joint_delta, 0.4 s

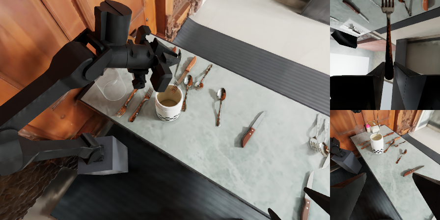R joints 1 59 84 -65 0 0, 153 -158 337, 44 63 -64, 82 -58 -1, 86. L joints 38 71 76 -32 24 -174, 345 211 335, 68 -60 -42, 63 77 -10, 13. Camera 68 81 710, 32 19 -93, 51 -86 0

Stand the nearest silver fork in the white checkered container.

L497490469521497503487
